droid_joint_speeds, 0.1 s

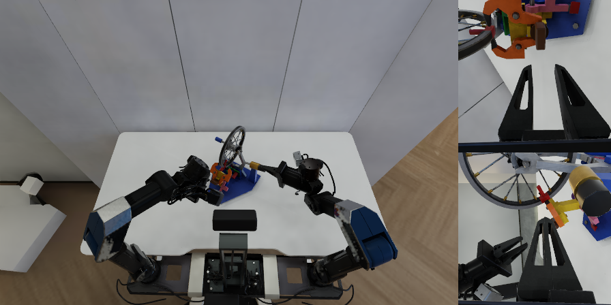R joints 20 90 -37 -35 35 74, 315 -112 197, 54 80 -26, -6 -28 -96, 0. L joints -46 92 -80 44 8 76, 252 104 188, 50 -29 -81, -70 41 -58, 23. Camera -139 4 951, 57 2 -82, 2 -100 -1

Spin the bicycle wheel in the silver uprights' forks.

[0.16, 0.08, -0.15, -0.01, -0.10, -0.62, 1.00, 0.00, 0.00, 0.00, 0.00, 0.00, 0.00, 0.74]
